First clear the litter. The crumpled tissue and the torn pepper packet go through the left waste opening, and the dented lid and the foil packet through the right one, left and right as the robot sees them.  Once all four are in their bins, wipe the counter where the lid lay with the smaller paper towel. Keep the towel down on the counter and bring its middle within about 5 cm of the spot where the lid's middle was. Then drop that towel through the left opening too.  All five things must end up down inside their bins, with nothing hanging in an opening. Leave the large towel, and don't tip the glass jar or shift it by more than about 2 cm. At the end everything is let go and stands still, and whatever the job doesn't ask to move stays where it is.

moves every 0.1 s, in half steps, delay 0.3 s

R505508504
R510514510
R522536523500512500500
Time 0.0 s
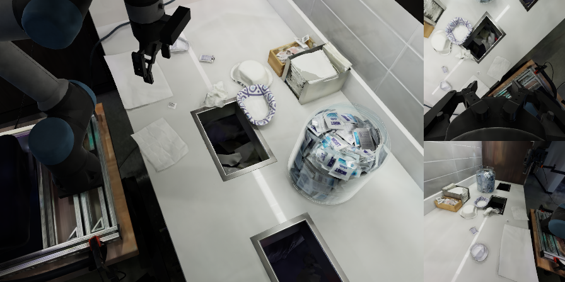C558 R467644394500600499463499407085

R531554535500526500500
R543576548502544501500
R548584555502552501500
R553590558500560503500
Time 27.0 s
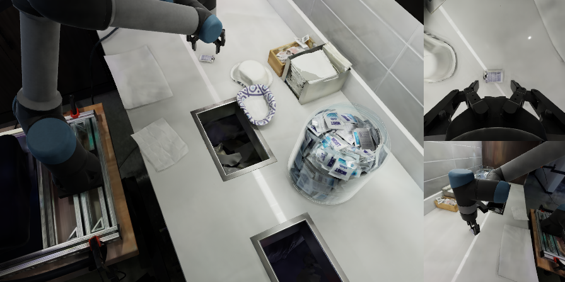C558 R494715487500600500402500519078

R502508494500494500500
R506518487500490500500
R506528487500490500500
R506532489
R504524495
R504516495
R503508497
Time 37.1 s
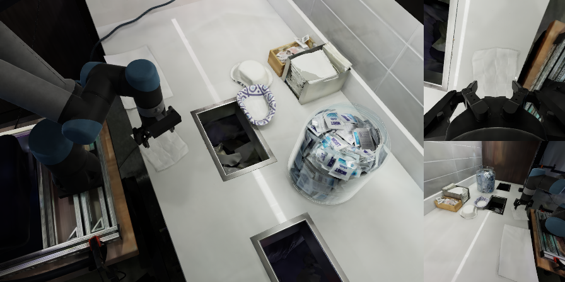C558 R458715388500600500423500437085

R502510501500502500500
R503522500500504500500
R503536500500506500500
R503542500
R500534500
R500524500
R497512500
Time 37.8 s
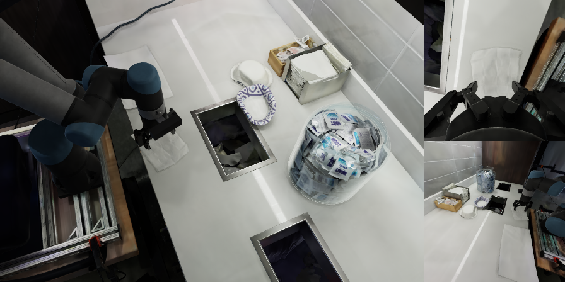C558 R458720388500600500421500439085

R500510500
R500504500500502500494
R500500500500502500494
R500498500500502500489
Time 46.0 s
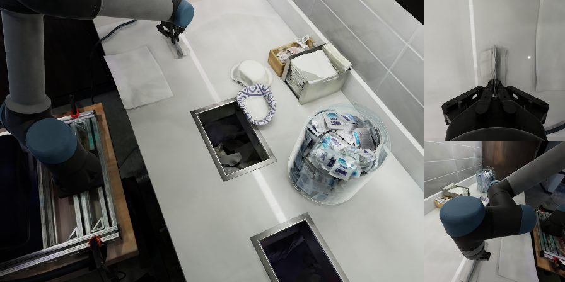C558 R463719507500600499408500461004

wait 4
R508500483
R514500467
R532498423
R544498392
R559488363
R562478360
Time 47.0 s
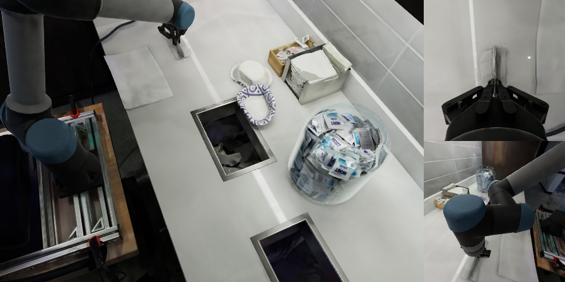C558 R465719502500600499408499461004

R564454364
R562438370
R563444368
R564462361
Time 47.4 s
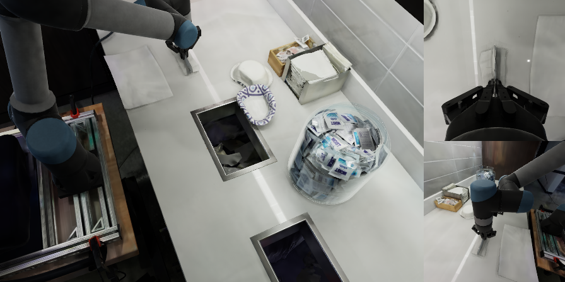C558 R476716477500600499408499461004

R566484355
R567492356
R566500355
R567500356
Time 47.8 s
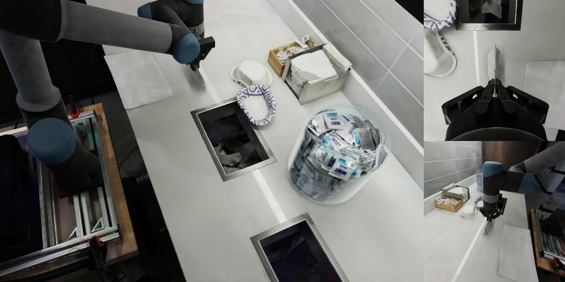C558 R488708454500600500408500461004

R566498355
R567498356
R562508363
R559518370
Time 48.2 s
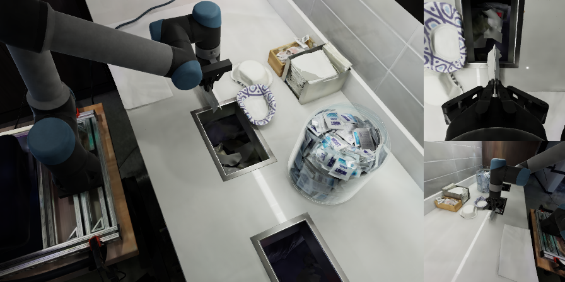C558 R500708428500600499408500461004

R546540398
R534558420
R517560457
R507550475
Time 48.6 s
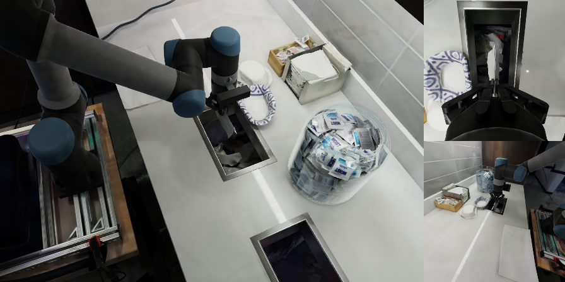C558 R511711405500600500408500461004

R499528494500500500540
R498514496502500501540
R497504497502500501540
R495504496500500500532
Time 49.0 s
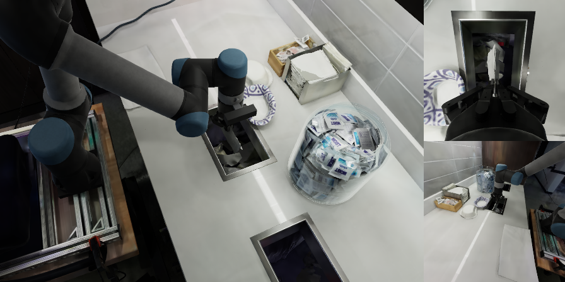C558 R514719400500600500408500461005

R498502496500500500519
R497502497500500500505
hold
hold
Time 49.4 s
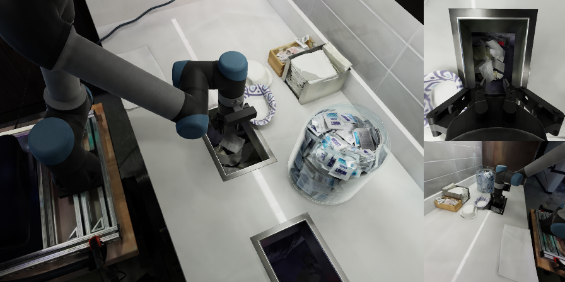C558 R513720400500600500408500461050

hold
hold
R500484500500500500518
R500470500500500500518
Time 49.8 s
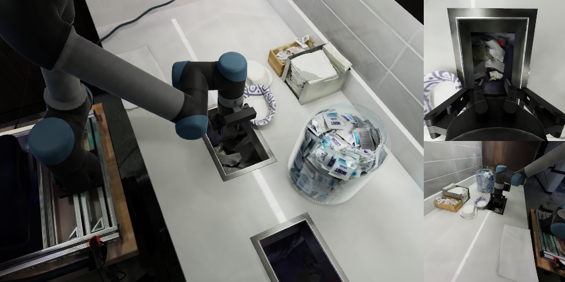C558 R513720400500600500408500461050

R501432498500500500534
R501406498500500500520
R503390500498500499516
R503398500
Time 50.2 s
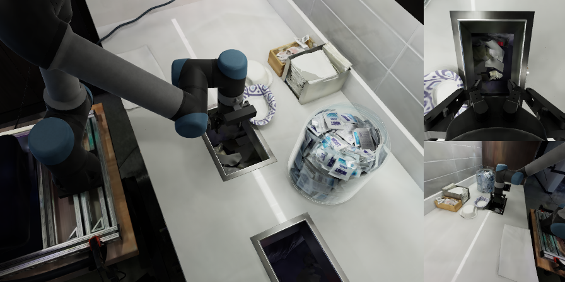C558 R513716400499600500408500461068

R503424500
R503446500
R503476500
R503488500
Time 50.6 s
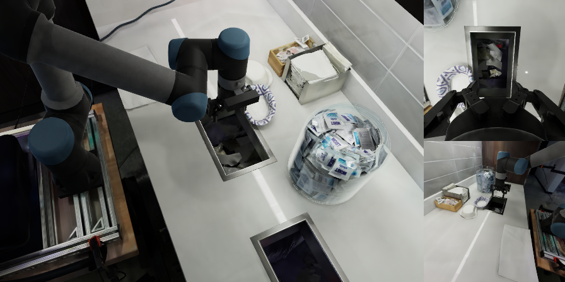C558 R513698400500600500408500461085

hold
hold
hold
hold
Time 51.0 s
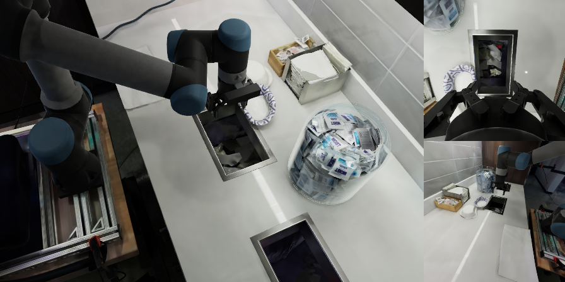C558 R513695400500600500408500461085

hold
hold
hold
hold
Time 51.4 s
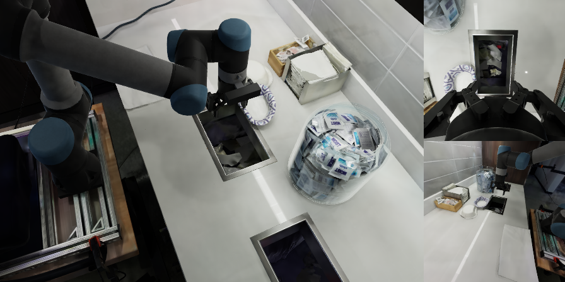C558 R513695400500600500408500461085

hold
hold
hold
hold
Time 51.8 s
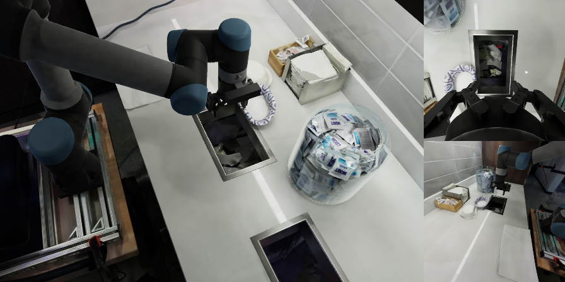C558 R513695400500600500408500461085

hold
hold
hold
hold
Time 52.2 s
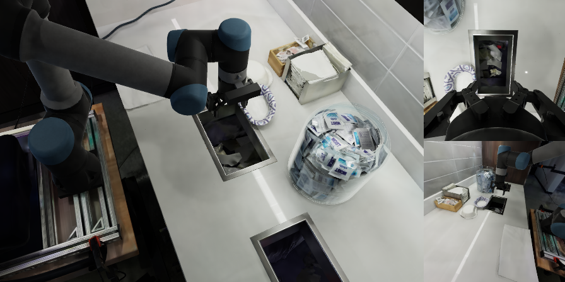C558 R513695400500600500408500461085

done
